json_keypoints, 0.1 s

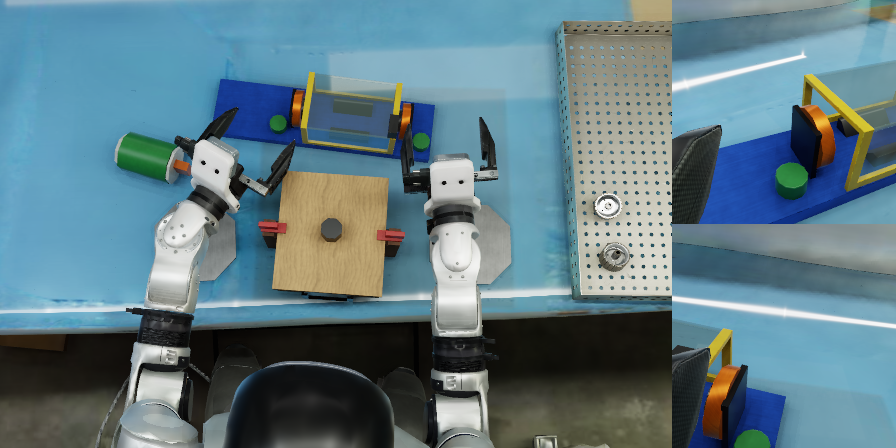R 423 -119 114, 99 14 -7, 15 -98 14, 85. L 401 113 103, 89 -43 -11, -43 -90 3, 85. Camera 81 -17 955, 24 2 -97, 10 -99 0
{"right": {"points": [304.2, -136.1, 122.9, 414.7, -67.8, 106.7, 430.5, -170.3, 121.5]}, "left": {"points": [294.0, 165.1, 115.7, 378.7, 65.9, 104.1, 424.0, 160.4, 101.1]}}

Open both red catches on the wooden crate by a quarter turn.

{"right": {"points": [303.8, -140.8, 127.3, 410.8, -70.9, 107.9, 430.9, -164.1, 122.7]}, "left": {"points": [296.0, 168.9, 121.0, 377.5, 69.5, 105.2, 423.8, 155.5, 104.2]}}
